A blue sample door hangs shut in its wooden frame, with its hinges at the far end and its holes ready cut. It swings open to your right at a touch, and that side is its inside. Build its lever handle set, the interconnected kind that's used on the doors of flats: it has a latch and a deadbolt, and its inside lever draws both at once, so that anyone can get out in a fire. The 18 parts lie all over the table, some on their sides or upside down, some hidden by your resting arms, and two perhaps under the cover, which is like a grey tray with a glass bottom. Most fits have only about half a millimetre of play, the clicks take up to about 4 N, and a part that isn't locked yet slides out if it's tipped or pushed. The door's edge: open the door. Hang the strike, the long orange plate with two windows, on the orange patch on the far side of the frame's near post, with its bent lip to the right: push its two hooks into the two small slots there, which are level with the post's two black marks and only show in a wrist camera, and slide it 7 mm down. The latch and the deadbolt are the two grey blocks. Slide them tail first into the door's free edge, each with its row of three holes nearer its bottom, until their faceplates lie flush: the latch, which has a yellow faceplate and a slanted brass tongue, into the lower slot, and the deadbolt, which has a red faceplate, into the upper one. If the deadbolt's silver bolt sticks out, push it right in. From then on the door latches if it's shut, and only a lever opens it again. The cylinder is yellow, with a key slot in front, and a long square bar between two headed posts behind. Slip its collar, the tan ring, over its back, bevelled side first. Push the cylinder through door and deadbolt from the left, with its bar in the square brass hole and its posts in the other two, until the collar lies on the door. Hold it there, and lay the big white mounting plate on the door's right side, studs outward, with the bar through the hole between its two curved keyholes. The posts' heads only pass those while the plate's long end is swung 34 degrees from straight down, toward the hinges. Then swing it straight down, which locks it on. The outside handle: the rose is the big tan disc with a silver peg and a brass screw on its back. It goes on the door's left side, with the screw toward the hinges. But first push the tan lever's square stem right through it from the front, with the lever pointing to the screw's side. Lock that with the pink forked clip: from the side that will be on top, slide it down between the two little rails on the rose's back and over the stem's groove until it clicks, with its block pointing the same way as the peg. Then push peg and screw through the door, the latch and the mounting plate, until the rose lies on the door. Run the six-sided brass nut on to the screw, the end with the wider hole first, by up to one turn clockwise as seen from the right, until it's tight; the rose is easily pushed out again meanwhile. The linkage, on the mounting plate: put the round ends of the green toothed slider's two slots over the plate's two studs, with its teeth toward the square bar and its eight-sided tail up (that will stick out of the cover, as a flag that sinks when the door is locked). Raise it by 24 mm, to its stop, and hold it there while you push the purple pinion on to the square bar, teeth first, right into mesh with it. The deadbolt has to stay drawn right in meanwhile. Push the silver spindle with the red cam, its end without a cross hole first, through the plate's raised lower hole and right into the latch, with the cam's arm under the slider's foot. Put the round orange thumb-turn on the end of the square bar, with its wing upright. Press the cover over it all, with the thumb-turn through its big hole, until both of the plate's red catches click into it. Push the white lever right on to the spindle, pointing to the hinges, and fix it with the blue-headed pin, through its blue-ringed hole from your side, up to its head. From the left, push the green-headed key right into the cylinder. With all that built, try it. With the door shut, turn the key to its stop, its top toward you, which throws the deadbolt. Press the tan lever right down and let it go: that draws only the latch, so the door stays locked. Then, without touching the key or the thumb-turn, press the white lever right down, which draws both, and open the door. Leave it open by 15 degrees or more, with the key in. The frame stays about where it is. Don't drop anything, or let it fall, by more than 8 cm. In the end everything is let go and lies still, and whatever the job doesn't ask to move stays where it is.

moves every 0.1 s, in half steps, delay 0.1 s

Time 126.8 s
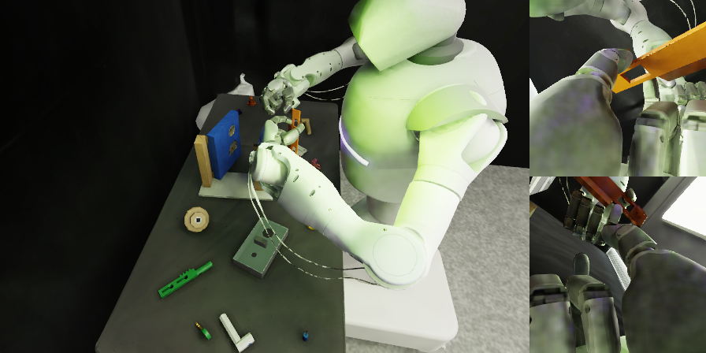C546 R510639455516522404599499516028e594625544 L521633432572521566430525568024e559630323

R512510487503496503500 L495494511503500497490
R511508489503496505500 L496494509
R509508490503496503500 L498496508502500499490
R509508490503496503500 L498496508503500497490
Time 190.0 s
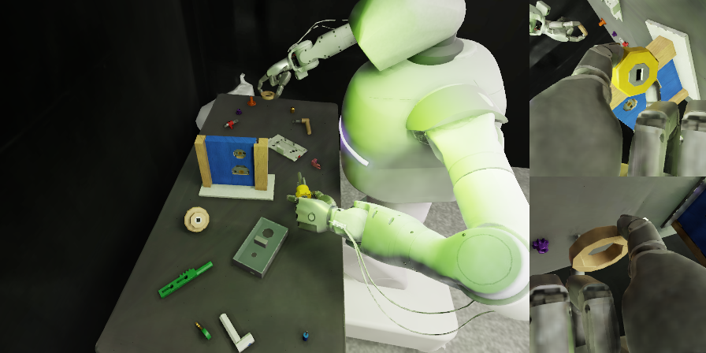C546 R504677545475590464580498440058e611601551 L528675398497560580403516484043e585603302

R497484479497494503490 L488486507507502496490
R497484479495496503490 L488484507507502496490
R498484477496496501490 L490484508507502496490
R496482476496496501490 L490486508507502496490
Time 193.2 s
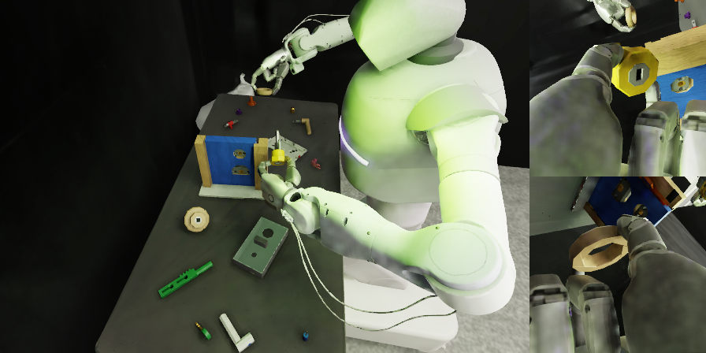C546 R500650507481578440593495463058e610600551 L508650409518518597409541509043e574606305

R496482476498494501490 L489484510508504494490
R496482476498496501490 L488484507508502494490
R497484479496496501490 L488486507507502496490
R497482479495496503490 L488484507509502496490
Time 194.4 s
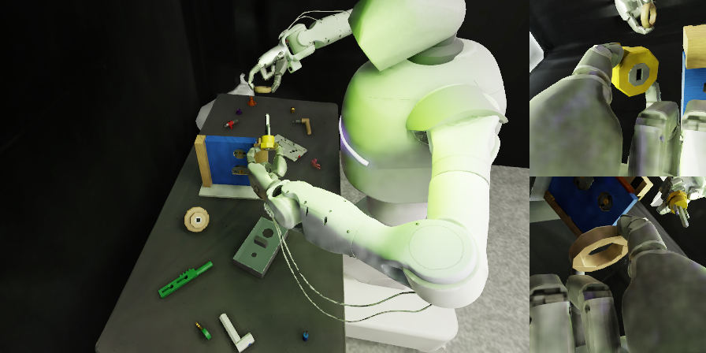C546 R498639492485572432596495474058e604596552 L501641413524498597414547522042e567609309

R497484479 L490486508507502496490
R497484479498496501490 L490488506507502496490
R495484478495496503490 L490486508507502496490
R496482476495496503490 L490486508507502496490
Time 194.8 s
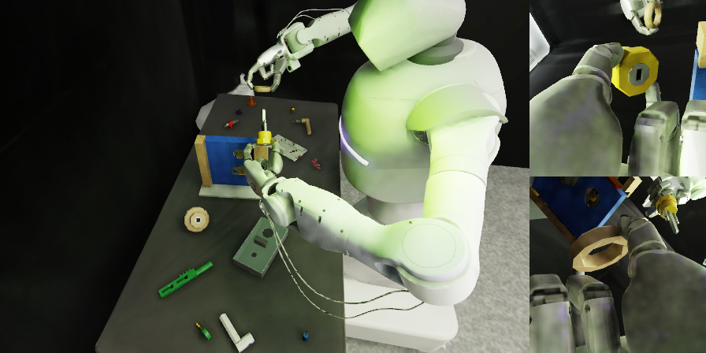C546 R497636487487570430597495477058e601594552 L498638415525492597416549525042e565610310

R496482476496496501490 L490486506507502496490
R496482476498494501490 L490486506507502496490
R498482477498494501490 L490486508507504498490
R498482477495496503490 L490486508507504498490
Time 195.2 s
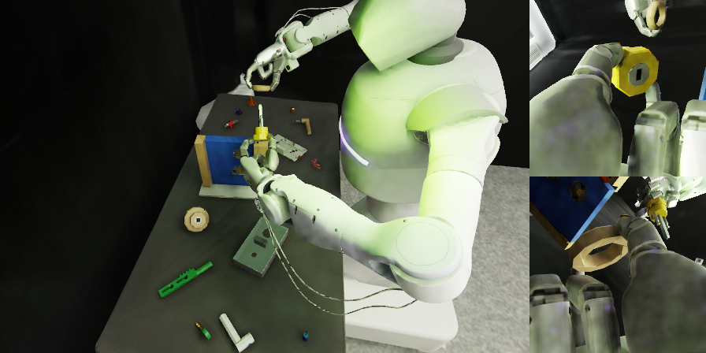C546 R497633482489568428598495480058e598592552 L496635416526487596418549529042e563611311

R495484478495496503490 L492486506507502496490
R495484478 L495490505505500497490
R498484477496496501490 L495492505505502497490
R498482477496494501490 L493492504
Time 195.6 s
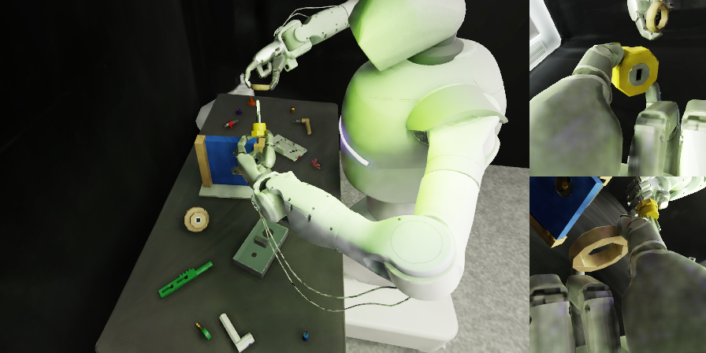C546 R496629478490566425599496483058e595590551 L495633417527483595419550532042e561612312

R496484476496496501490 L493490504505502497490
R496484476496496501490 L495490503
R498482477498496501490 L495492503505500497490
R498482477498496501490 L495492505
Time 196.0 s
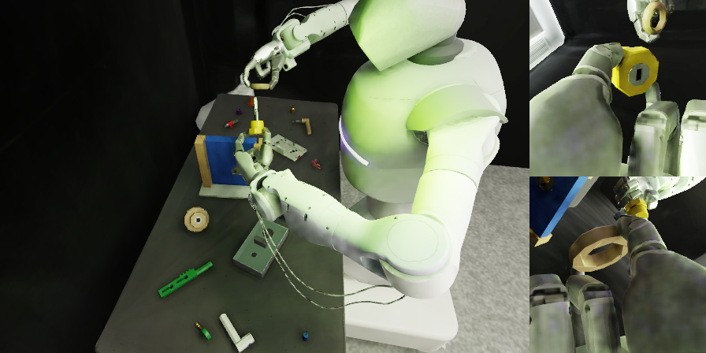C546 R495626473492564423599496487058e592588551 L493631418527480594420550534042e560612313

R497484479496496501490 L495492505505502497490
R497484479495496503490 L498496501
R496484476495496503490 L499498502
R496484476496494501490
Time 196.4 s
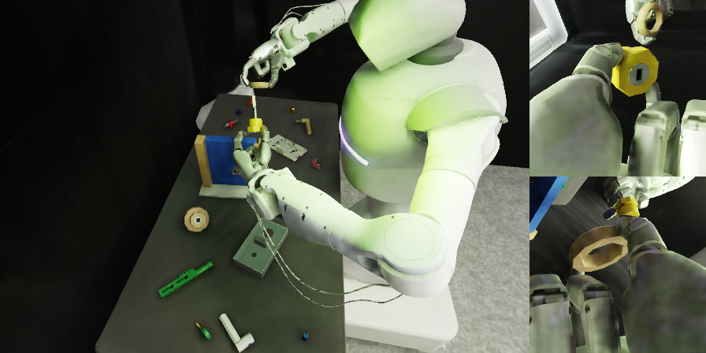C546 R495622468493561421599497490058e589586550 L492630418528477593421551536042e559612314

R496484476498494501490
R498484477498496501490e486502496
R498482477496496501490e486502496
R498486477496496501490
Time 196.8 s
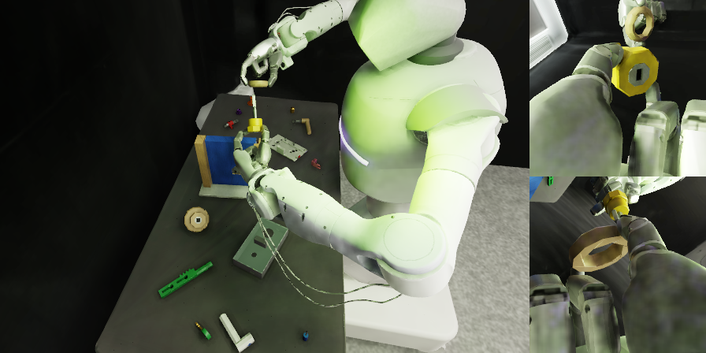C546 R494619464495560420600499493058e586585549 L492630419528477593421550536042e559612314

R498484477496496501490
R497484479496496501490
R495484478498496501490
R496484476498496501490
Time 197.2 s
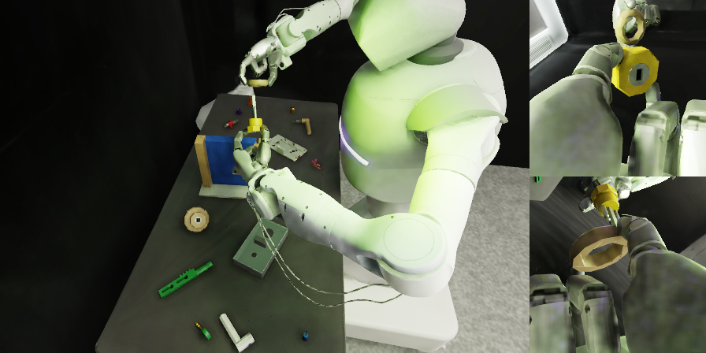C546 R494616458498557418600499497058e583584548 L492630419528477593421551536042e559612314

R498484477496496501490
R498484477496494501490
R496484476496494501490
R498484477496496501490
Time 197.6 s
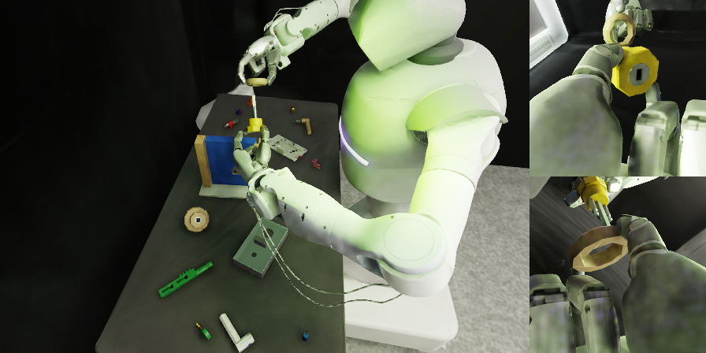C546 R493612454500555417600500500058e579582546 L492630419528477593421551536042e559612314

R497484479496496501490
R497486481
R497488481498496501490
R499488481
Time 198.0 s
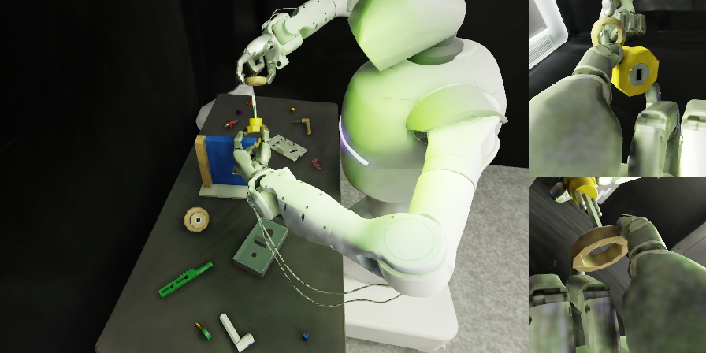C546 R493609449502553415600500503058e576580545 L492630419528477593421551536042e559612314

R498488483498498501490
R498490485498498501490
R497492487496498501490
R499492487
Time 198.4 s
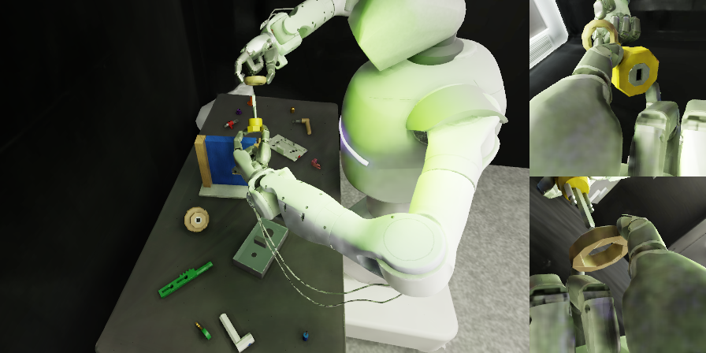C546 R492607446503552415600501505058e574579544 L492630419528477593421551536042e559612314

R499492489498498499490
R499492489
R498494491499498502490
R500500494
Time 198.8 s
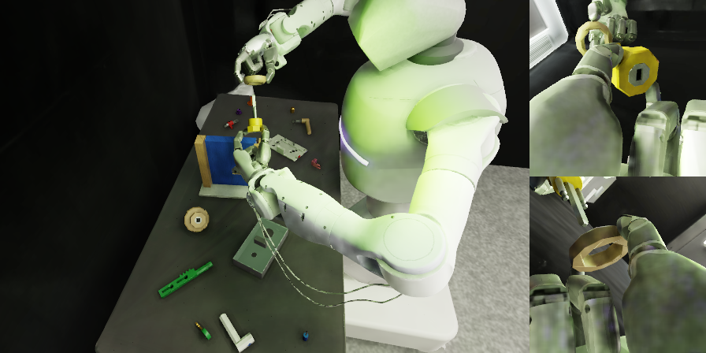C546 R492606444505551414600501506058e572578543 L492630419528477593421551536042e559612314

R500504494
R500506494
R500506494
R502504494
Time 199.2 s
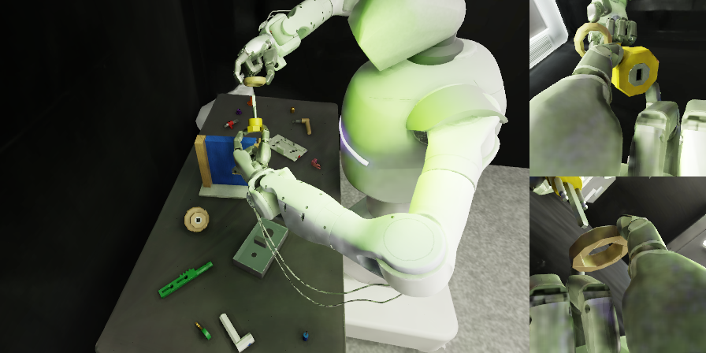C546 R492606442504551414600502506058e571578542 L492630419528477593421551536042e559612314

R502504494
R499506496
R499506496
R500506494
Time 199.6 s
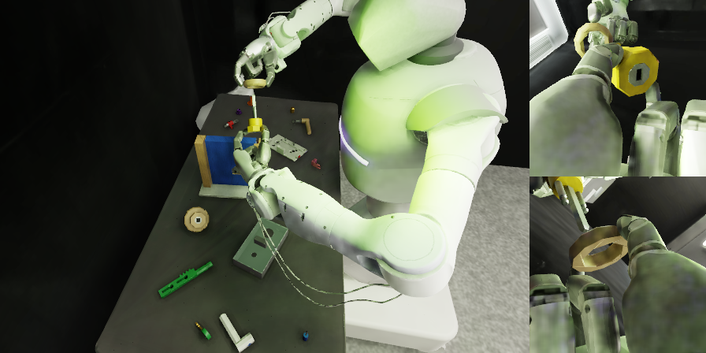C546 R492607441505551414600502506058e570578542 L492630419528477593421551536042e559612314

R500506494
R502506494
R502504494498498499490
R499504496
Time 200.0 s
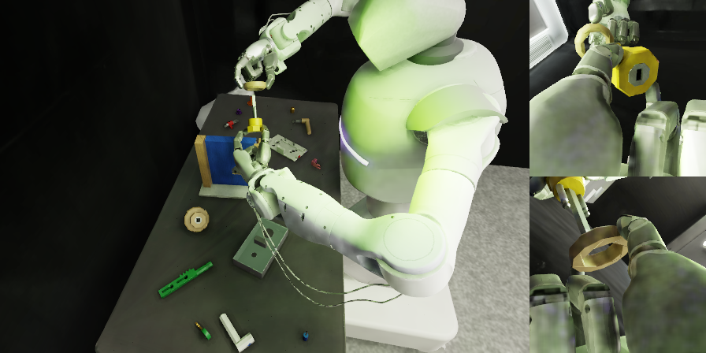C546 R492608440505550414600502507058e570578541 L492630419528477593421551536042e559612314

hold
hold
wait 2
R498504501499502498490
R496510501495504497490
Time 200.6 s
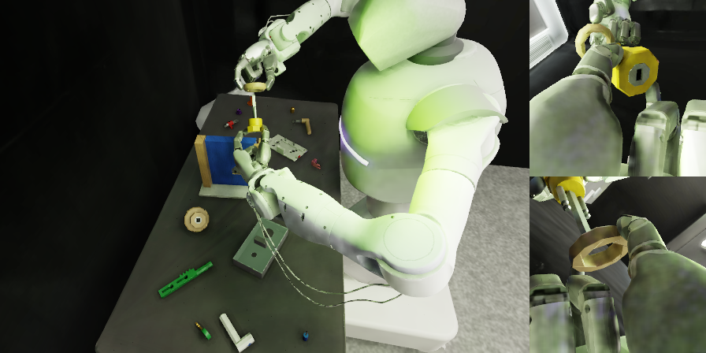C546 R492609440505550413600502507057e569579541 L492630419528477593421551536042e559612314

R496518493
R497522487
R500522485
R502520486
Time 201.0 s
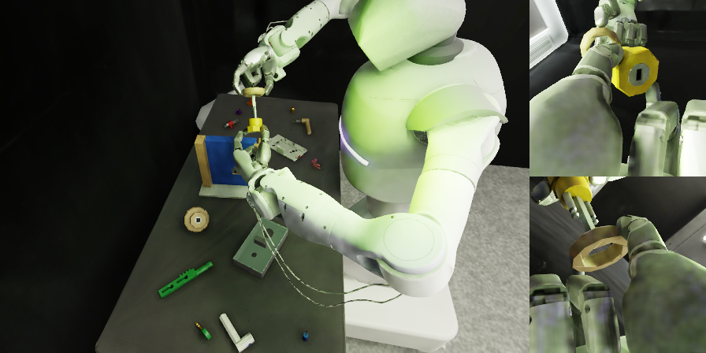C546 R491612438505548412600500505057e567579540 L492630419528477593421551536042e559612314

R502516484
R502514486
R501514488
R503514490
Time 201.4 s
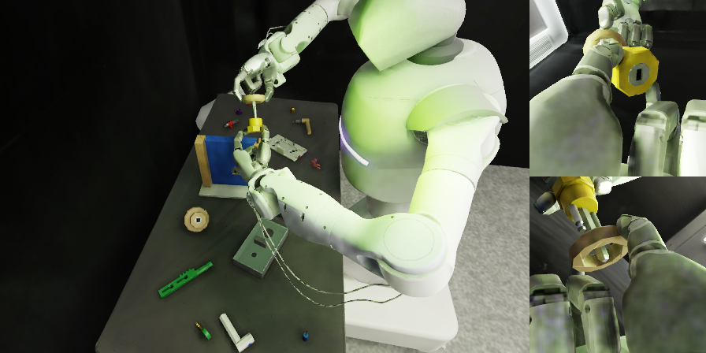C546 R491616435505548412600500505057e564580539 L492630419528477593421551536042e559612314

R503512490
R502510492
R500508492
R500508492
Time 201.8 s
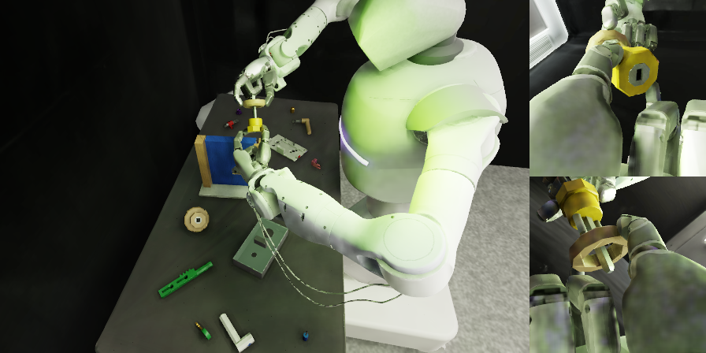C546 R492618434505548412600500505057e563580538 L492630419528477593421551536042e559612314

R502508494
R501504496
R501504496
R501506496
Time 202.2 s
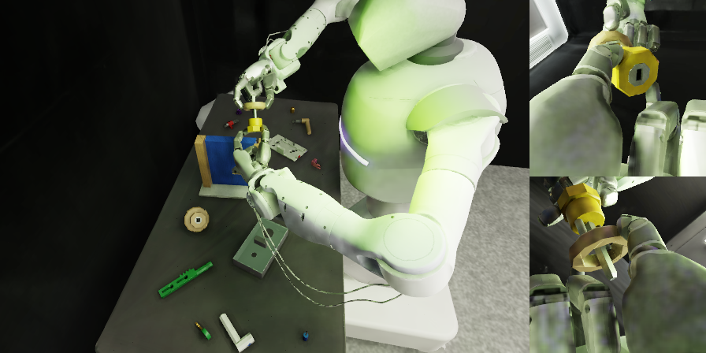C546 R492619432505548412600500505057e562581537 L492630419528477593421551536042e559612314

R501506496
R502506494
R502506494
R501506496
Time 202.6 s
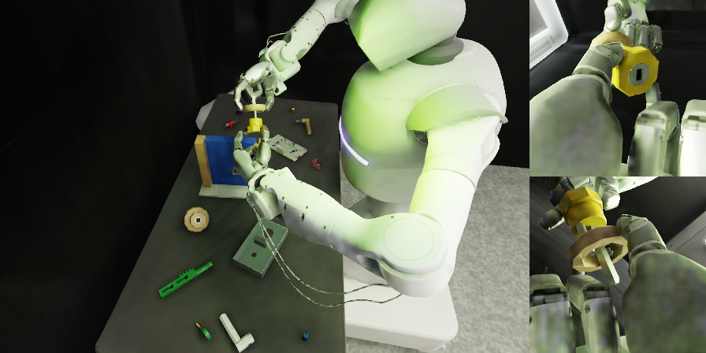C546 R492620432505548412600500505057e561581537 L492630419528477593421551536042e559612314

R499506496
R500506494
R502506494
R501506496
